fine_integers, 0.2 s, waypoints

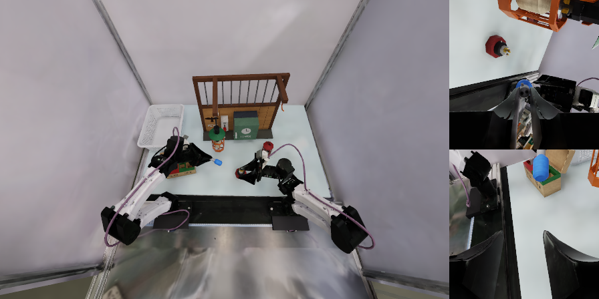R 139 -57 192, 16 99 -2, 96 -16 -23, 50. L 204 109 221, 49 -65 -58, 33 -48 81, 14. Camera -180 7 961, 50 2 -86, 1 -100 -2
13898,-5737,19186,-14305,-9467,-11485,4981,20442,10867,22102,21137,6744,3713,1380

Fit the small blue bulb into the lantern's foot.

16916,-3483,22494,-13899,-8022,-13160,4972,19981,6710,23779,18469,7762,1611,0
